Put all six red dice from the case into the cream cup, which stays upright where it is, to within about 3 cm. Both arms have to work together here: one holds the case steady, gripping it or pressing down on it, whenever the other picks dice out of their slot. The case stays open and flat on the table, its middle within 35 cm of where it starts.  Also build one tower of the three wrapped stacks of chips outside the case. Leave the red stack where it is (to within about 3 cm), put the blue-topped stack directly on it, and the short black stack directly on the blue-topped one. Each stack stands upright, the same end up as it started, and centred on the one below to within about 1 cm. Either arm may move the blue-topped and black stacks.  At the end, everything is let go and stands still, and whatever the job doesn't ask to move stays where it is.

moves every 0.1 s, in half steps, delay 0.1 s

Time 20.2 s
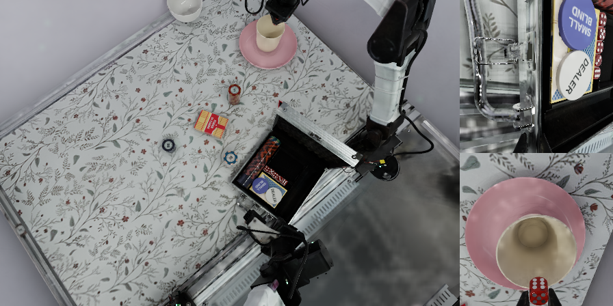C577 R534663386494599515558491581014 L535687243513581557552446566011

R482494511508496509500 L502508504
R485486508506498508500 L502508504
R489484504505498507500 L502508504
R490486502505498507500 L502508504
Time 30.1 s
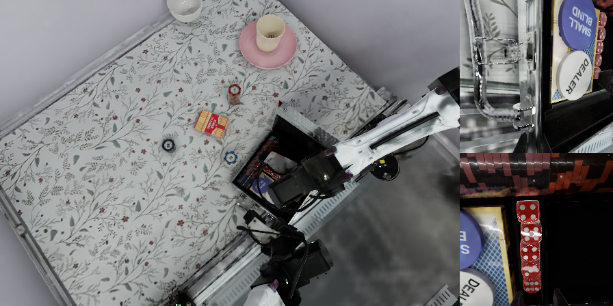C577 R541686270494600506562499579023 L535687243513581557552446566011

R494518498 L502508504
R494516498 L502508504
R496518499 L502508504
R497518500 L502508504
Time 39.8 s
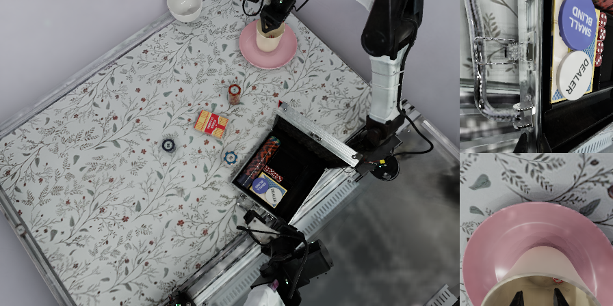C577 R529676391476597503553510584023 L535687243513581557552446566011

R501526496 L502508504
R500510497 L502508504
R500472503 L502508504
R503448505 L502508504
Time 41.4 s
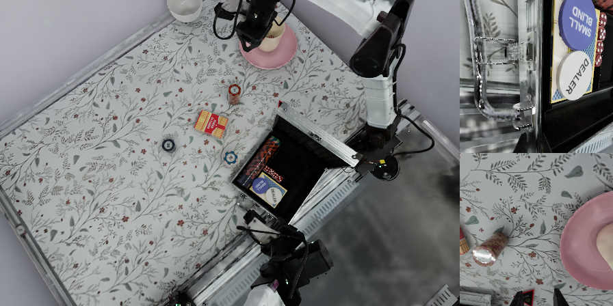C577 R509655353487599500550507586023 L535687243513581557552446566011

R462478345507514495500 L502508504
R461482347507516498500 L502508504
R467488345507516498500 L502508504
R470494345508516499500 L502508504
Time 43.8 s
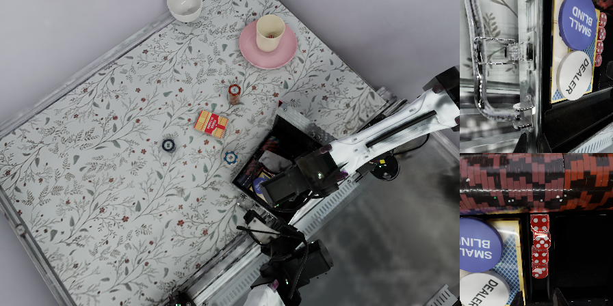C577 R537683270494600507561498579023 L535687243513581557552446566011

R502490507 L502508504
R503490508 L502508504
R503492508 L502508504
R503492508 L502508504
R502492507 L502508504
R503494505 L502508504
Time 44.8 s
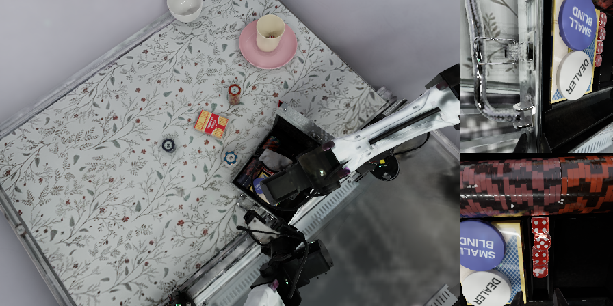C577 R537682271493600506562500579023 L535687243513581557552446566011

L502508504
L502508504
L502508504
R497512503 L502508504
R496522507 L502508504
R496528507 L502508504
R496532505 L502508504
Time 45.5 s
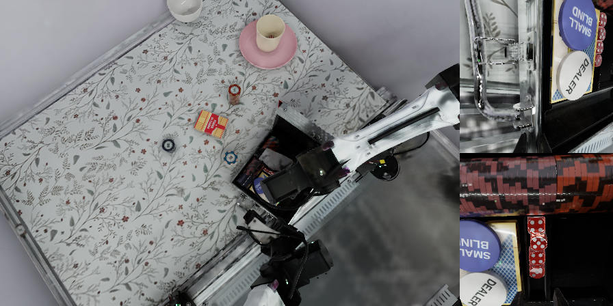C577 R538682272494600507561499579023 L535687243513581557552446566011

R493530499 L502508504
R491530498 L502508504
R493534496 L502508504
R494538498 L502508504
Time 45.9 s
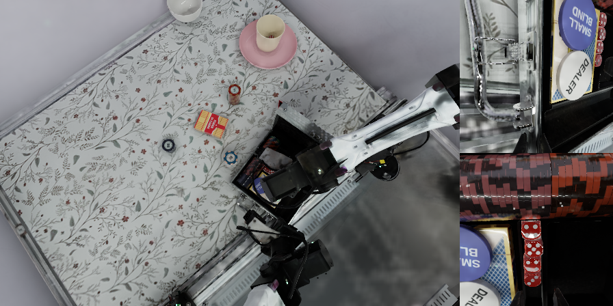C577 R538685272493600506561499579023 L535687243513581557552446566011

R494534498 L502508504
R494528498 L502508504
R493520496 L502508504
R494518498 L502508504
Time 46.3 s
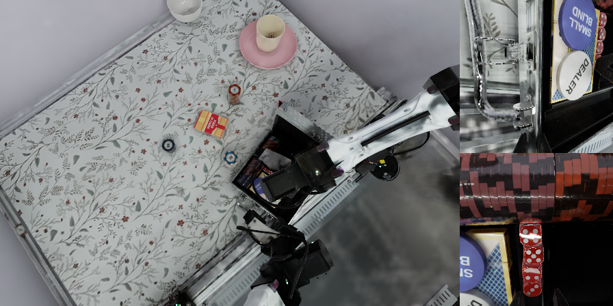C577 R538687272493600506561499579023 L535687243513581557552446566011

R496518499 L502508504
R496518499 L502508504
R497516500 L502508504
R498510499 L502508504
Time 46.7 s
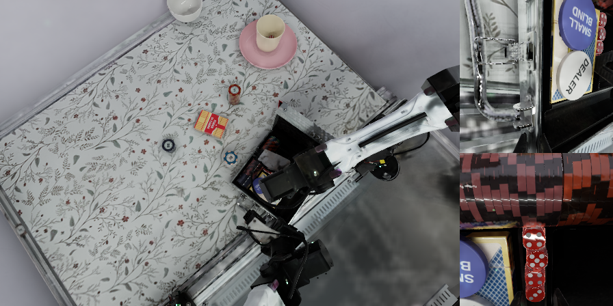C577 R537688272493600506561499579023 L535687243513581557552446566011

R498506499 L502508504
R498506499 L502508504
R498506499 L502508504
R498506499 L502508504
R498504499 L502508504
R498504499 L502508504
R500506500 L502508504
R500504500 L502508504
R498504499 L502508504
R498506499 L502508504
R500504500500500500492 L502508504
R500504500500500500492 L502508504
R502504501501500498489 L502508504
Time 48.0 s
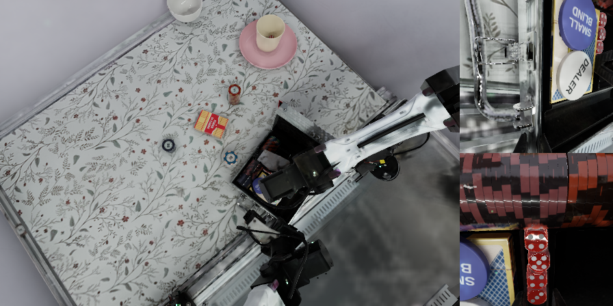C577 R537688272493600506561500579016 L535687243513581557552446566011

R503504500501500498494 L502508504
R503504500501500498495 L502508504
R503504500 L502508504
R503504500 L502508504
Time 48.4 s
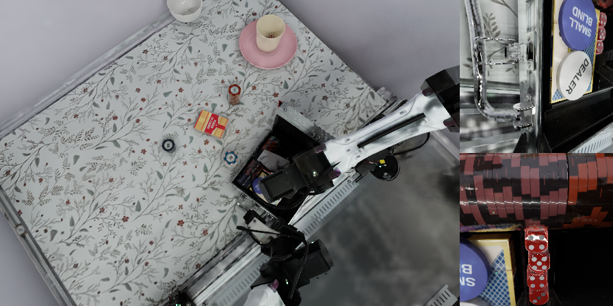C577 R537688272493600506561500579014 L535687243513581557552446566011

R503496500501500498505 L502508504
R506488500 L502508504
R504468498 L502508504
R503450500 L502508504
R494418498 L502508504
R481390494 L502508504
R454376495503500503500 L502508504
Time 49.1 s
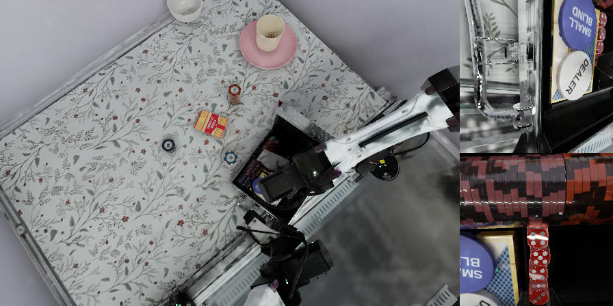C577 R536685271494600507561499579014 L535687243513581557552446566011

R436376498506498502500 L502508504
R414392513511496499500 L502508504
R404408528517496496500 L502508504
R410416555518494497500 L502508504
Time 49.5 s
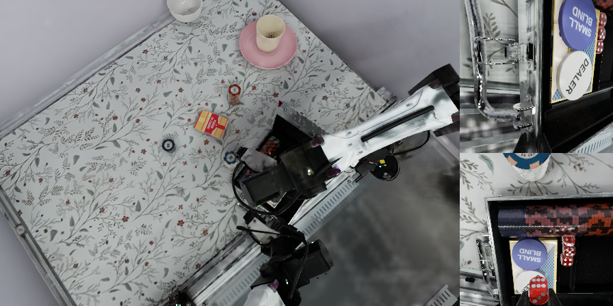C577 R521669269489599506561502579014 L535687243513581557552446566011

R420414577517492499500 L502508504
R439406611516490500500 L502508504
R443398636511488502500 L502508504
R459408655511488499500 L502508504
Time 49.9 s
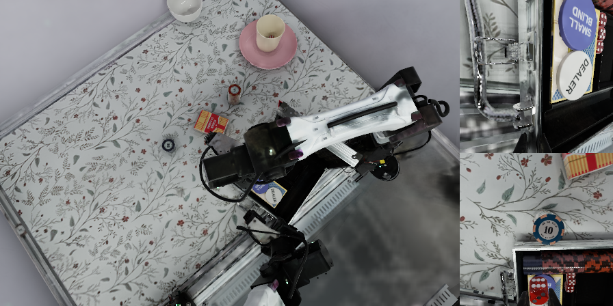C577 R504660279486598511561500579014 L535687243513581557552446566011

R473422659510486498500 L502508504
R506442661509486492500 L502508504
R531452659506486490500 L502508504
R554456661506486490500 L502508504
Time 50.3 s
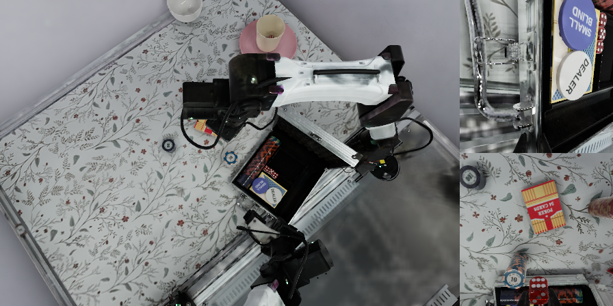C577 R496652305485598514561498580014 L535687243513581557552446566011

R565454660504488493500 L502508504
R575454655501488496500 L502508504
R585452650501488498500 L502508504
R590448644500486503500 L502508504
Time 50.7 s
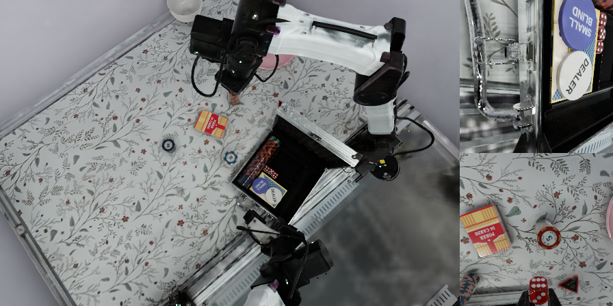C577 R505654337494599516561491579014 L535687243513581557552446566011

R587446641502486507500 L502508504
R582450640502486510500 L502508504
R578458639505486510500 L502508504
R575468636506486511500 L502508504
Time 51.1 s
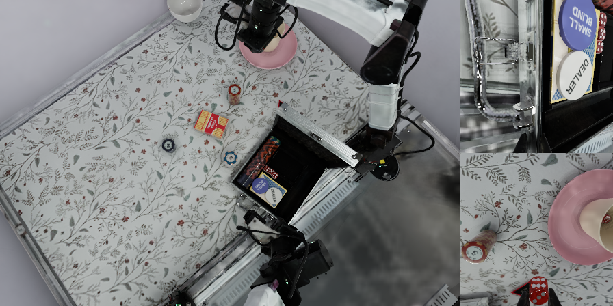C577 R520653363496599516561490579014 L535687243513581557552446566011

R574476635506486511500 L502508504
R554492612506486511500 L502508504
R536510590505486510500 L502508504
R507530556503486508500 L502508504
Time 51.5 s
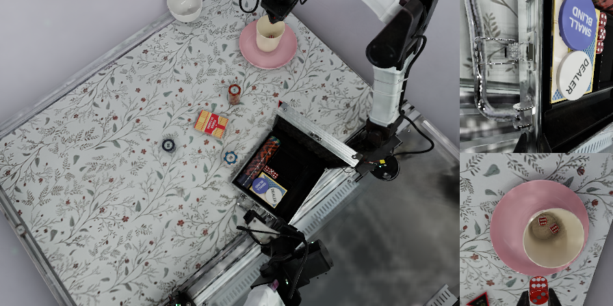C577 R532654382495598518561489578014 L535687243513581557552446566011

R492542533502488510500 L502508504
R483540514501490508500 L502508504
R481530510502492510500 L502508504
R479506509504494511500 L502508504
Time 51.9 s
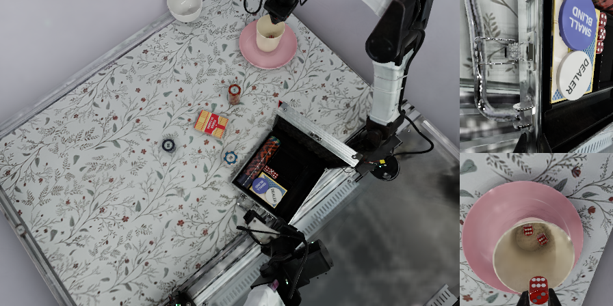C577 R533663388495598517558490581014 L535687243513581557552446566011

R483490504504496511500 L502508504
R487480502504498511500 L502508504
R490478499502498510500 L502508504
R493478496501498508500 L502508504
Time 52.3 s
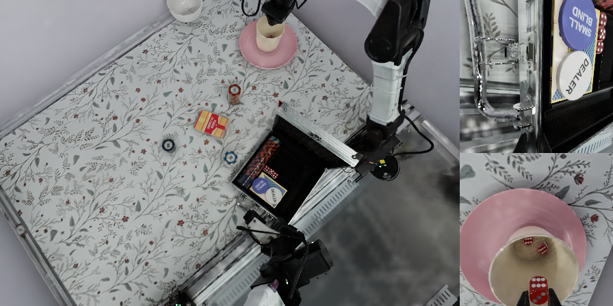C577 R532666389493598518557489581014 L535687243513581557552446566011

R494474495501498508500 L502508504
R495474496500498506500 L502508504
R497476497 L502508504
R498476499 L502508504
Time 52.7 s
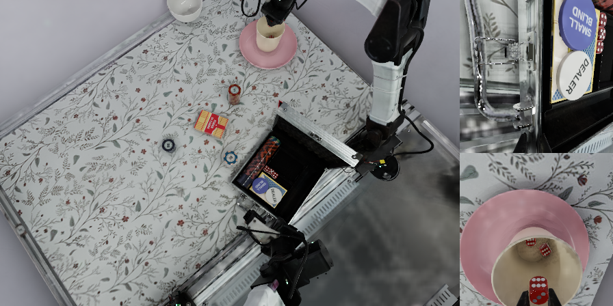C577 R531666389492598517557491582014 L535687243513581557552446566011

R500476500 L502508504
R500476500 L502508504
R502480501 L502508504
R503484500 L502508504
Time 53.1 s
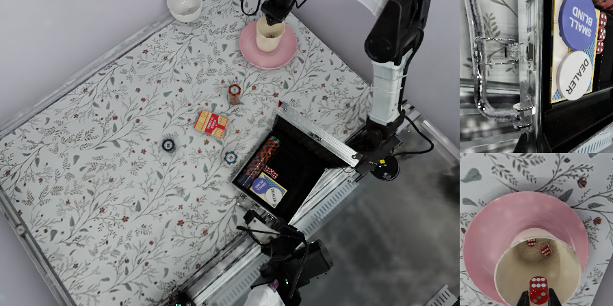C577 R531664389490598517557491582014 L535687243513581557552446566011

R503492500 L502508504
L502508504
L502508504
L502508504
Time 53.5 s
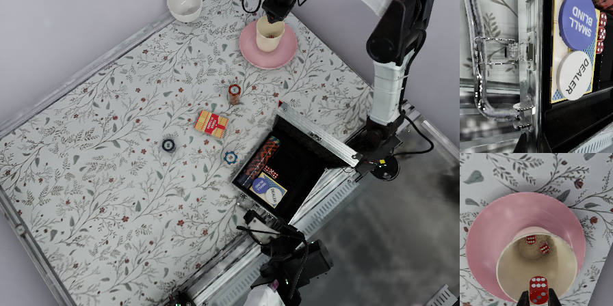C577 R531663389490598518557491582014 L535687243513581557552446566011

L502508504
R499518504 L502508504
R496534507 L502508504
R495554512 L502508504
R494572513 L502508504
R493586515 L502508504
R488590516 L502508504
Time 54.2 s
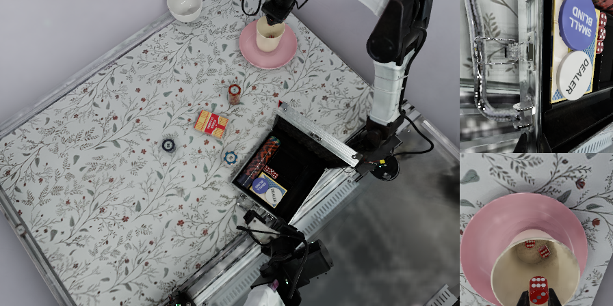C577 R531667390490598518557491582014 L535687243513581557552446566011

R487586518 L502508504
R490582515 L502508504
R494572510 L502508504
R499562504 L502508504
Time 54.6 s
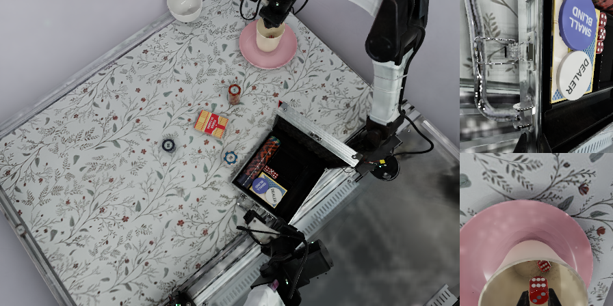C577 R530672392488597520557490582014 L535687243513581557552446566011

R499554502495500496514 L502508504
R501552498495500496509 L502508504
R503552497494500495506 L502508504
R503550497494500495500 L502508504
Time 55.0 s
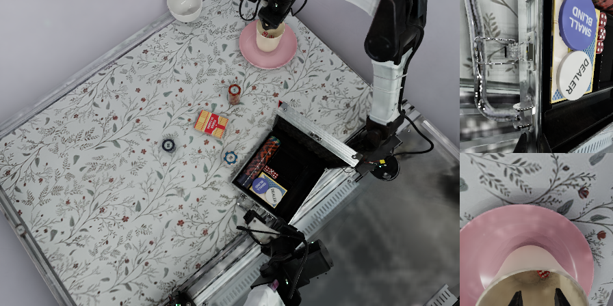C577 R529673392488597521557490582024 L535687243513581557552446566011

R503542497494500495500 L502508504
R501530498 L502508504
R501514498 L502508504
R498478499 L502508504
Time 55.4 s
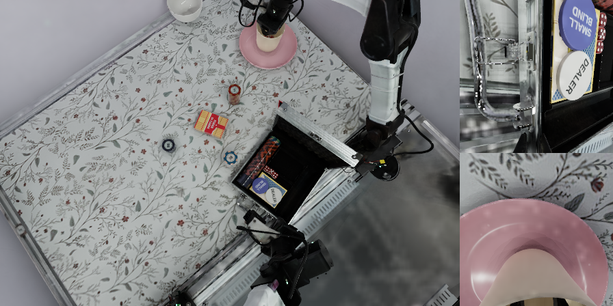C577 R530679392490598518557491582023 L535687243513581557552446566011

R500450497 L502508504
R499412492 L502508504
R498376487 L502508504
R495364469 L502508504
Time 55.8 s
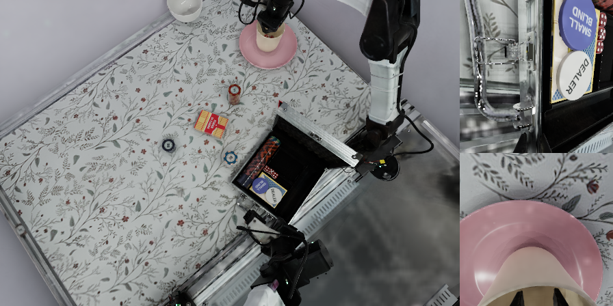C577 R529675393490598519557491582023 L535687243513581557552446566011

R496372446 L502508504
R491402413491502495500 L502508504
R479418387490502494500 L502508504
R458434356491502495500 L502508504
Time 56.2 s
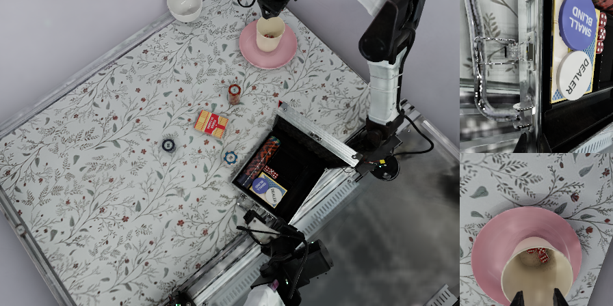C577 R526659387489598518556491582023 L535687243513581557552446566011

R446436337495504496500 L502508504
R441440327498508499500 L502508504
R443446324500510500500 L502508504
R452462329498512499500 L502508504
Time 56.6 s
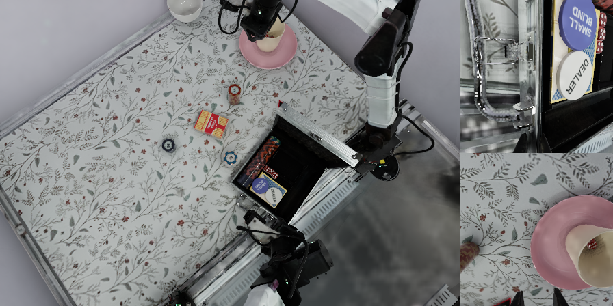C577 R514656365490599514552494585023 L535687243513581557552446566011

R458474334498514499500 L502508504
R463482335500516497500 L502508504
R463486335501516498500 L502508504
R465490335503516500500 L502508504
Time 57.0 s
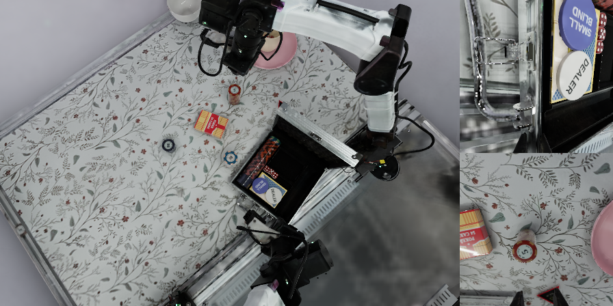C577 R504655338490599511551496586023 L535687243513581557552446566011

R466496338502516501500 L502508504
R479500341503516503500 L502508504
R491504342503518503500 L502508504
R520506348503518503500 L502508504
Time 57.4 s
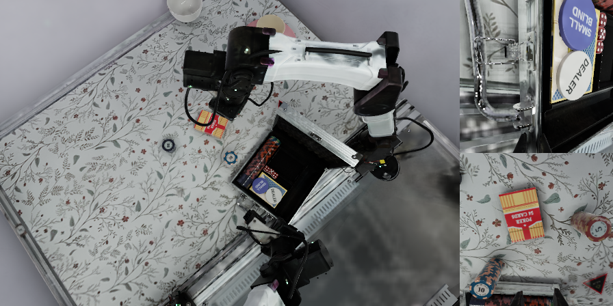C577 R497656311489599510552498586023 L535687243513581557552446566011

R542510354504520501500 L502508504
R573516373503520500500 L502508504
R588500386502520507500 L502508504
R611494408499520510500 L502508504
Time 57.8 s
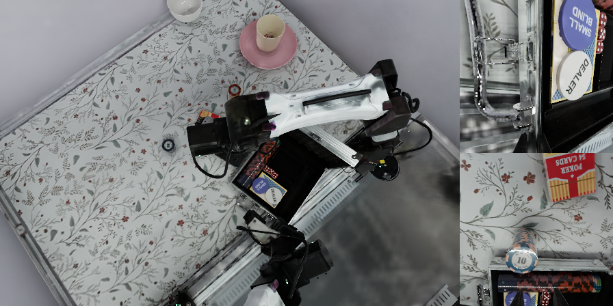C577 R505665286496599510553493584023 L535687243513581557552446566011

R622496420497520513500 L502508504
R617512445494518513500 L502508504
R606528460492516512500 L502508504
R571540479491514511500 L502508504
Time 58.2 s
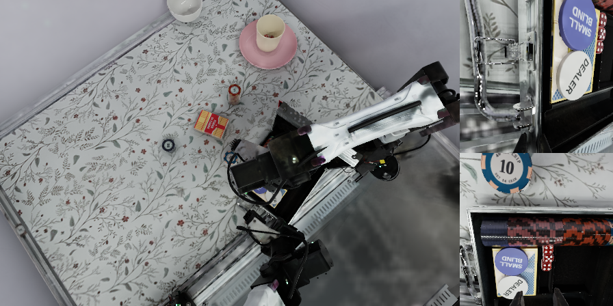C577 R525669275497599510556493582023 L535687243513581557552446566011

R545546488491512511500 L502508504
R514542496494510510500 L502508504
R500536497494508510500 L502508504
R491520498495506512500 L502508504
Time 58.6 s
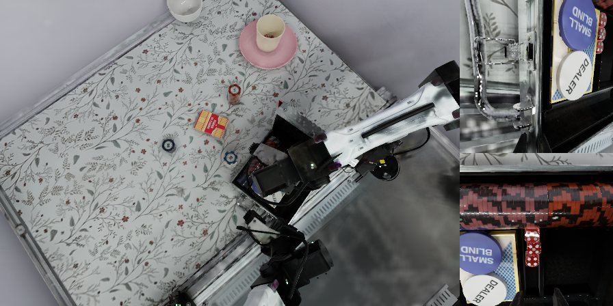C577 R535679274498600508560495580023 L535687243513581557552446566011

R490514499496504510500 L502508504
R494504498499504507500 L502508504
R496496499499504504500 L502508504
R498490499 L502508504
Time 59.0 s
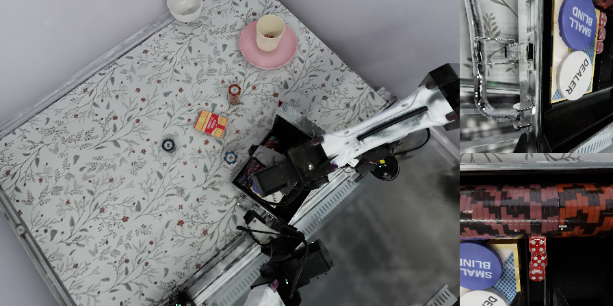C577 R533683274494600506560499580023 L535687243513581557552446566011

R502490501 L502508504
R503490503 L502508504
R503490503 L502508504
R503490503 L502508504
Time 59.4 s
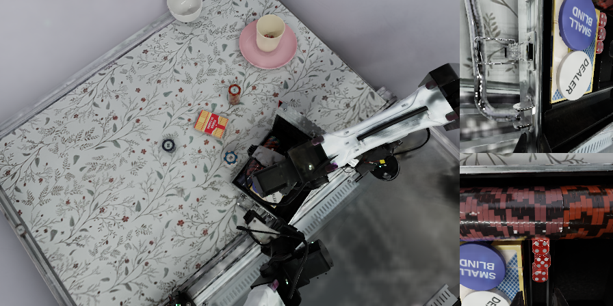C577 R533683274494600506560499580023 L535687243513581557552446566011

R503490503 L502508504
R503490503 L502508504
R502492501 L502508504
R500492500 L502508504
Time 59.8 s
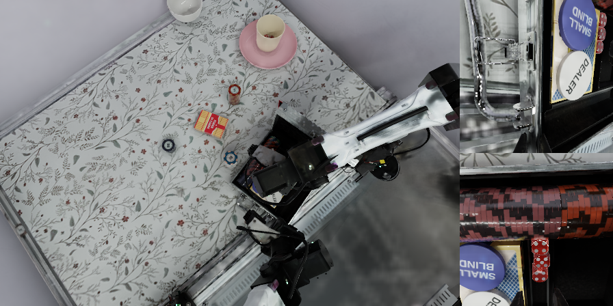C577 R533683274494600506561499579023 L535687243513581557552446566011

R500492500 L502508504
R497492500 L502508504
R497494500 L502508504
R497498500 L502508504
